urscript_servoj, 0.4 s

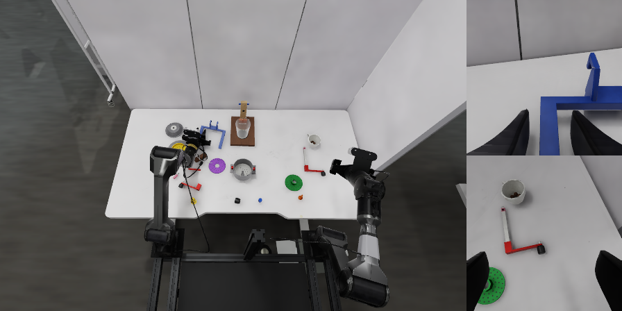R joints -14 49 -44 0 47 0, 237 -371 255, 68 -15 -71, -27 -96 -5, 89. L joints -9 134 -60 5 -55 -1, 532 217 29, 94 -21 -29, -22 -98 -1, 33. Camera -151 46 1043, 47 0 -88, 2 -100 1
servoj([-0.2512, 0.8542, -0.7647, 0.0034, 0.8151, 0.0081]) # right
rq_move(27) # right
servoj([-0.1544, 2.3443, -1.0410, 0.0957, -0.9610, -0.0247]) # left
rq_move(170) # left

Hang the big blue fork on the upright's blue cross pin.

rq_move(24) # right
servoj([-0.1589, 2.3479, -1.0424, 0.0828, -0.9369, -0.0265]) # left
rq_move(173) # left
